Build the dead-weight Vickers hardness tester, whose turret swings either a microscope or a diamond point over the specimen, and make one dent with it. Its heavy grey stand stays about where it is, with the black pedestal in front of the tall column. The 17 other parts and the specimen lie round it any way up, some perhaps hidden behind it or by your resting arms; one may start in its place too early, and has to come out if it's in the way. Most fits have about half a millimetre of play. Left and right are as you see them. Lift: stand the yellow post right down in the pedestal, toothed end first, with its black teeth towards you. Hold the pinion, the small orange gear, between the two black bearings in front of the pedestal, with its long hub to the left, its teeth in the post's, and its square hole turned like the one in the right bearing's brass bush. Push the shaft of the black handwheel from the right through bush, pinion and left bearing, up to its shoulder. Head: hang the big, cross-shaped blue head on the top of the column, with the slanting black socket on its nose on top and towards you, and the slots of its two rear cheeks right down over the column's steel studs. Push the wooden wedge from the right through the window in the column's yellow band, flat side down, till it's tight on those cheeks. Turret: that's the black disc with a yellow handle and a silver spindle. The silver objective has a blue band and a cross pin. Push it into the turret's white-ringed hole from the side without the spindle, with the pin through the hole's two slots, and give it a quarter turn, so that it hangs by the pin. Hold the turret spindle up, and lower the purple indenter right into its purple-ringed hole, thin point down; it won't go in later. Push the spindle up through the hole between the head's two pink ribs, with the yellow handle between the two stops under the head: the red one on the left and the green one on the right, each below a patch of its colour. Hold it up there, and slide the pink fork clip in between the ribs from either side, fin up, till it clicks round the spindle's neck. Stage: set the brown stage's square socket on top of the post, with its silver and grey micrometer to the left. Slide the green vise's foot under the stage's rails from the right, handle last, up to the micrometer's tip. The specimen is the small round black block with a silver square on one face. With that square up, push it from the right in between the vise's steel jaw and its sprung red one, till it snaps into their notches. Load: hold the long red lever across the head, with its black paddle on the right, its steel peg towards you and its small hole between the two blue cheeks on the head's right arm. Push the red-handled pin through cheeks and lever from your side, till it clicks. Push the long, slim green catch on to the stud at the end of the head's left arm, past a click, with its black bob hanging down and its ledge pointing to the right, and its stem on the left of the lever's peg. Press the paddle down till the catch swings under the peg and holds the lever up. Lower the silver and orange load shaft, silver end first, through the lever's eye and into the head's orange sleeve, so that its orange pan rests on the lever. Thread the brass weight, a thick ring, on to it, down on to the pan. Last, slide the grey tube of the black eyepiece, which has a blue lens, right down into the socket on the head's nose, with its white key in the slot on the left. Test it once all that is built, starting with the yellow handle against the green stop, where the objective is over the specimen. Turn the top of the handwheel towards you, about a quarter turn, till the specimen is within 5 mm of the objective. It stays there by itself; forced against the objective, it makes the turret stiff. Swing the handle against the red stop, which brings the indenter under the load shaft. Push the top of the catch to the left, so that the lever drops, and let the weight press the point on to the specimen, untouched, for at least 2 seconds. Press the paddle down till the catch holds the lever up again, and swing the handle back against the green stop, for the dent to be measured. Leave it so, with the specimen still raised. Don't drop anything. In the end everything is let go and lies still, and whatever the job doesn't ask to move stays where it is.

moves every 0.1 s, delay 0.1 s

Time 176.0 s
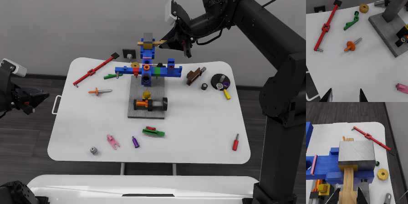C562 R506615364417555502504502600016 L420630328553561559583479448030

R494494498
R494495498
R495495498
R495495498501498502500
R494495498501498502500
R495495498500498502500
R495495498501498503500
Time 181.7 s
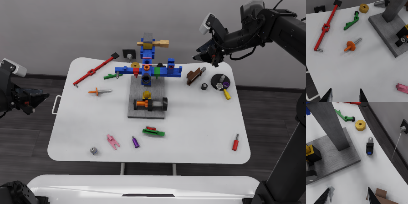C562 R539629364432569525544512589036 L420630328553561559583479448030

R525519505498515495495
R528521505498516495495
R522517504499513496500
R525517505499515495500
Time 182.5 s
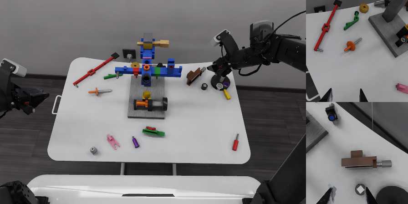C562 R556643365451578540573511568032 L420630328553561559583479448030

R521516502498514495500
R524514504499514495500
R527518504499517494500
R531523502498520493500
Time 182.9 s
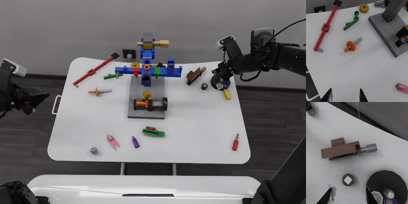C562 R562650365462582543583509556032 L420630328553561559583479448030

R528521503498518494500
R522517503498515495500
R517516503498512496500
R512514503499509496500
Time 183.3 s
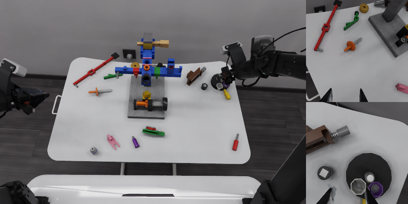C562 R570656365476585547592504539032 L420630328553561559583479448030

R510513503500507497500
R509511503500506497500
R508510503500505498500
R507509503500505498500
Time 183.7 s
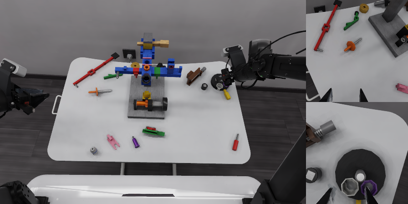C562 R573660366482586547595502532032 L420630328553561559583479448030

R507509502500505498500
R507509502500505497500
R506507502500504498500
R505504501500503498500
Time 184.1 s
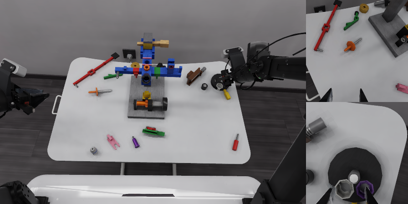C562 R575663367485587547596501528032 L420630328553561559583479448030

R504502501
R504502501
R503501501
R503501501
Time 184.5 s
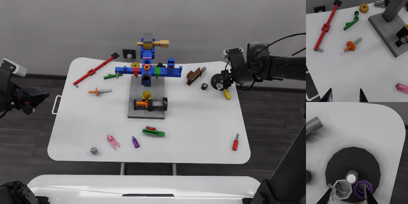C562 R575664367487587547596500526032 L420630328553561559583479448030

R502501501
hold
hold
hold
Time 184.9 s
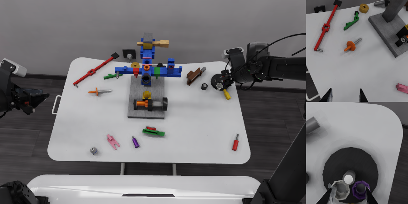C562 R576664367488587548597499526032 L420630328553561559583479448030

hold
R498510505
R497519510
R497520511
R498513511
R499505508
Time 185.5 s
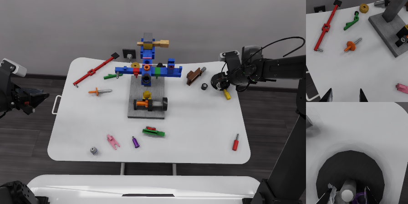C562 R575671370488588547597500526032 L420630328553561559583479448030

R499502505
R499499503500500500495
R500499502500500500495
hold
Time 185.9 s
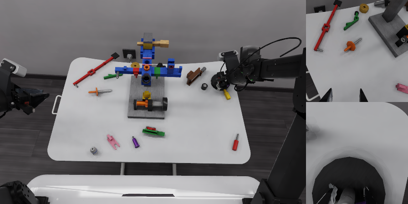C562 R575672371488587548597499525028 L420630328553561559583479448030

hold
hold
hold
R500500500500500500472
R500500501500500500472
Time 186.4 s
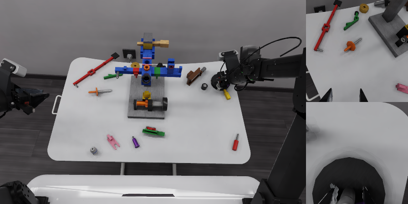C562 R575672371488587547597500525014 L420630328553561559583479448030

R500500501500500500485
R500500501500500500487
R500500500500500500487
R500500500500500500487
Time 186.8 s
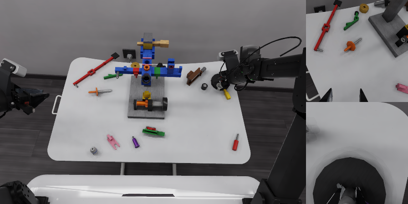C562 R575672371488587547597500525014 L420630328553561559583479448030

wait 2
R500488499
R500477499
R500468499
R500465501
R500479499
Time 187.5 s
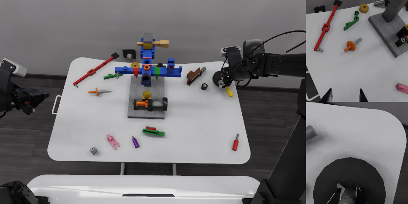C562 R575664371488588547597500525014 L420630328553561559583479448030

R500491499
R500497499
R500497500
R500497501
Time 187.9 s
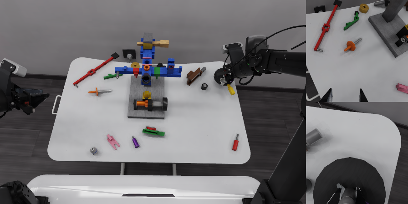C562 R575661370488588546597500525014 L420630328553561559583479448030

R500496501
R500497501
R500497501
hold
hold
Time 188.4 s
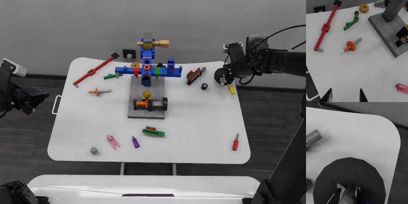C562 R575661370488588547597500525014 L420630328553561559583479448030

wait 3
R491496488497502505490 L509507492496502505500
R482491476493505510490 L519515485493505511500
R481492476492505510490 L517516484493504511500
R479494474491506511490 L514517484492504512500
R478494470489507511490 L515518482492506514500
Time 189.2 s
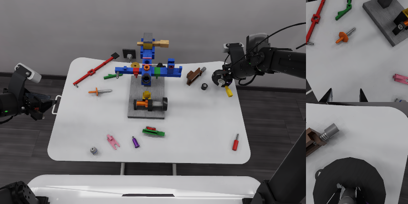C562 R569657363482589541598511519014 L426635323548571551581486443030

R480493473490506510490 L513516483493505512500
R479492473491506511490 L511516483493505512500
R478493470490507511490 L512516483493506514500
R479493473490507510490 L511515484493505512500
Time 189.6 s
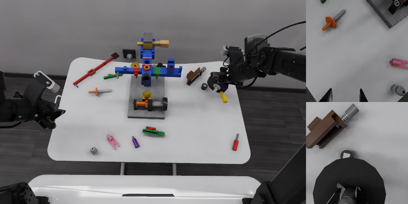C562 R563653355475591535597522511014 L432639318542580542577492437030

R477493473490507511490 L509514485492505512500
R477492470490508511490 L510513485492506513500
R479493472490506510490 L509511487493505512500
R477492472490507511490 L508510488493505513500
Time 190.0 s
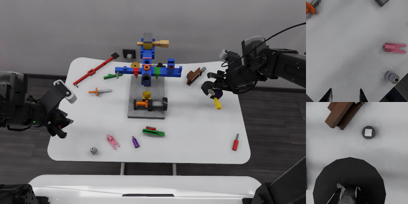C562 R554648344466590527594535498014 L438644312533590530571498429030

R476492470489508512490 L509511488493506514500
R478493473490507511490 L507509490493506512500
R478492474490507511490 L506509490493506513500
R476491471489509511490 L508509490493507514500
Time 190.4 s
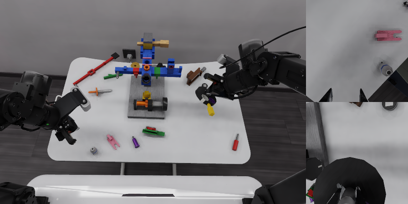C562 R548645336459588522589545487014 L441647308523595521564501424030

R479493475491507510490 L506507491494505512500
R478493475490508511490 L505507491494506513505
R476492473489509512490 L507508491493508515505
R480493478491507510490 L504506492495506513500
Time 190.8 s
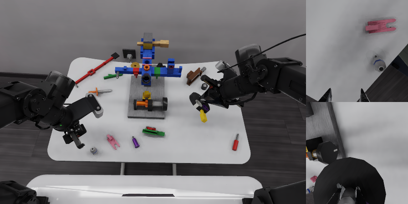C562 R539640326449584517580553472014 L447650305509599509554503416034

R480493478490507511490 L504506492495506514500
R477492474488509513490 L506508491494508516500
R473489471487511516490 L509510490492510519500
R473488473487511517490 L507509490493510520500
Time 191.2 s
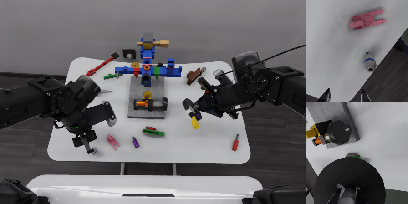C562 R532637317440579514568560457014 L451653302493600501543504410034

R475488476487511516490 L506510490494510520500
R476488478487510516490 L504510490494510520500
R484493486491506511490 L500506493496507514500
R486494488492505510490 L498505494497506513500
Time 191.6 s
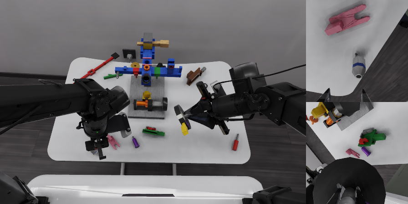C562 R524632309429569512551563442014 L455657298474596495530503405034

R487494488492505510490 L498505495497506513500
R486492487491505511490 L499506494497507513500
R490495491493503508490 L497503496499505510500
R494498495496501505490 L495503497499504509500
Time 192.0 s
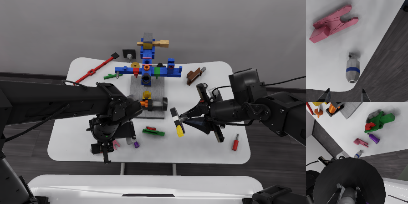C562 R521630306424564512542563435014 L457659297464593494523502403034

R497500498498500502490 L494505498499504509500
R498501498 L493506497499504509500
R498501498 L494505497499504508500
R498501499 L494504498499504508500
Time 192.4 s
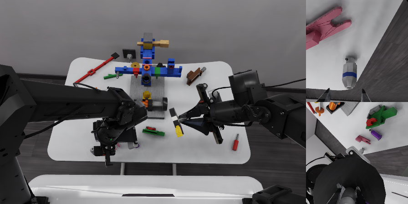C562 R520630306423562512540563433014 L457662296456590493518501402034

R498501499 L494504498499504508500
L493503498499503507500
L494500499500502505500
L494498500501501504500
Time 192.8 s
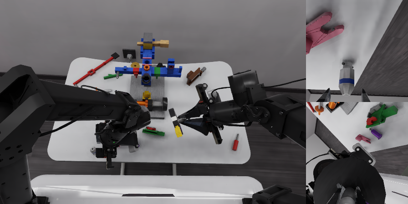C562 R520630305422562511540563433014 L457664295453588493516500401034

L494497500501501504500
L494497500501501504500
L494497500501501504500
L494498500501501503500
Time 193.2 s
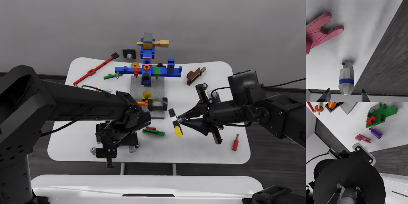C562 R520630305422562511540562433014 L457664295452587493515501401034

L495498500
L497499500
hold
hold
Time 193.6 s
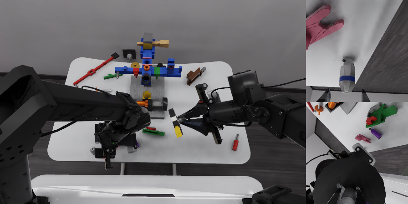C562 R520630305422562511540562433014 L456664295450586494515502401034

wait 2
L494509500
L489519499
L490521500
L494518501
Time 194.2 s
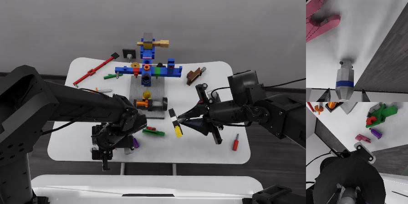C562 R520630305422562511540562433014 L452668294449586493516502401034

L498511502
L499507502
L500504501
L500503501
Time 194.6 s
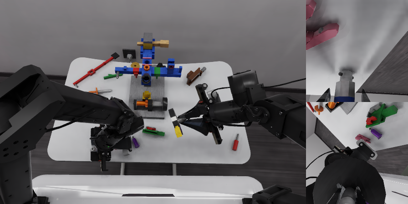C562 R520630305422562511540562433014 L451671294450586494516502401034

L500502501
L500502501
L501502500
L501502500499500500465
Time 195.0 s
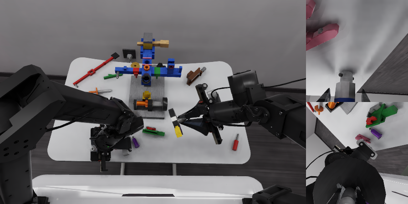C562 R520630305422562511540562433014 L451671294450586494515502401034

L500501500499500500465
L500500500500500500478
L500500500500499500481
L501500500500499500481
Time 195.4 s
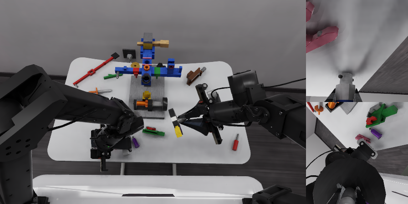C562 R520630305422562511540562433014 L451671295450586494515502401020

L500500500500500500481
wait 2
L501489499
L501478500
L502469499
L501468498
L500479498
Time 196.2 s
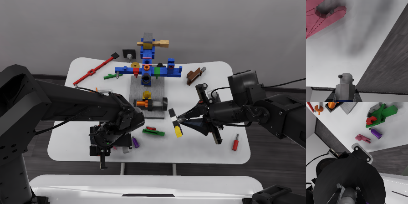C562 R520630305422562511540562433014 L452662295450586495515502401020

L499491498
L499498498
L500498498
L500499499
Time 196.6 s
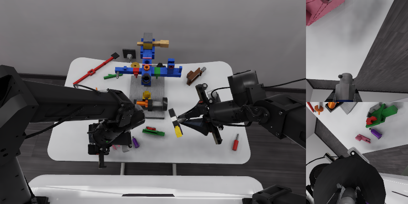C562 R520630305422562511540562433014 L452660295450586494514502401020

L500498499
hold
hold
hold
hold
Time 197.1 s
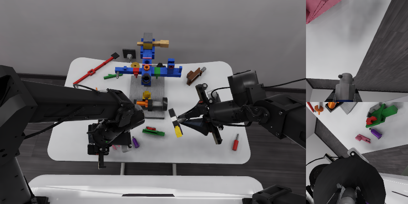C562 R520630305422562511540562433014 L452660295450586494515501401020

L508495497501497492490
L515489493501495485490
L521486492501494480490
L522487491501494480490
L522487491501494480490
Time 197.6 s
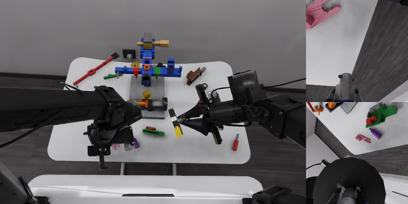C562 R520630305422562511540562433014 L458655292469595492521499402020

L522487492501494479490
L524487493500495479490
L525487494500495478490
L526487494500495478490
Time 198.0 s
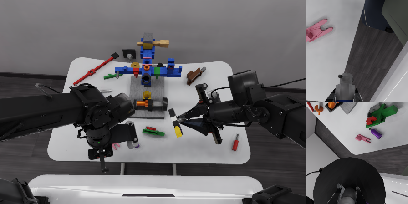C562 R520630305422562511540562433014 L464650289491599492526494404020

L527487495500495478490
L529488497500495478490
L529488499499494478490
L530487502499494477490
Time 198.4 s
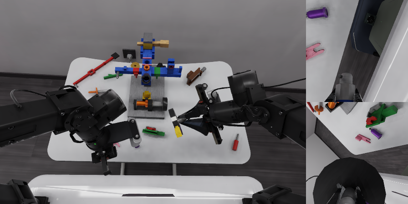C562 R520630305422562511540562433014 L472645286517598492530487406020

L531487503499494477490
L533487505499495477490
L534486506499495476490
L533486509499495476490
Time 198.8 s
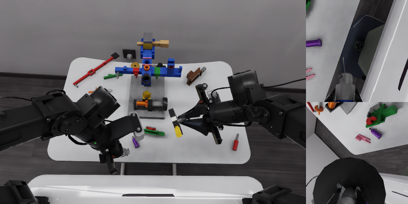C562 R520630305422562511540562433014 L482641286545589492533475409020

L533485510499495476490
L532485512499495476490
L532484513499495476490
L530483515499495475490
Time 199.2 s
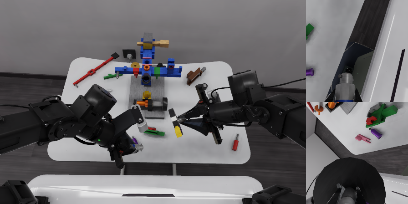C562 R520630305422562511540562433014 L492638289566575494532464412020

L529483516498496475490
L526483516498496475490
L525482516499497475490
L521481515499497475490
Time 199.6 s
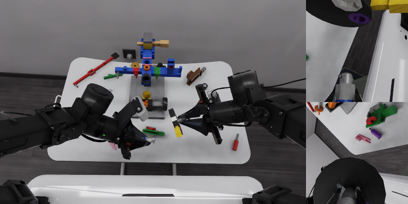C562 R520630305422562511540562433014 L500635294584555496528452417020

L518481515499498475490
L512481513499499475490
L509480511499500474490
L508479509500500476490
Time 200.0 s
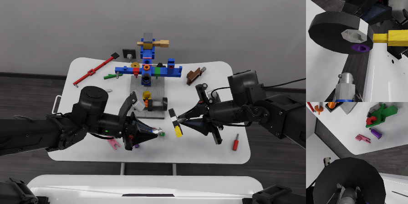C562 R520630305422562511540562433014 L504632298595531498517441421020

L508478507501501478490
L508480505503501485490
L508484504503501492490
L508488503503501496490
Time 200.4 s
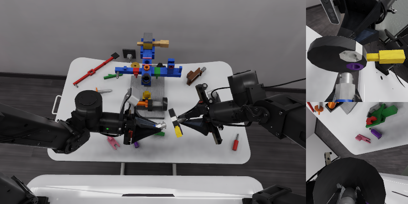C562 R520630305422562511540562433014 L507628300599514498507438422020

L507493502503500497490
L504496502502500498490
L502495502503500498490
L501494502503500498490
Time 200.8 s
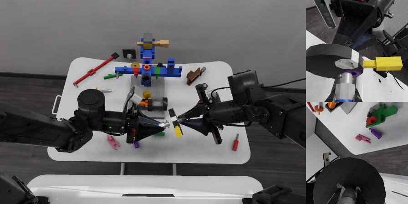C562 R520630305422562511540562433014 L508627300599514497506437422020

L501496502503500498490
L501495502503500498490
L501495502503500498490
L500497501
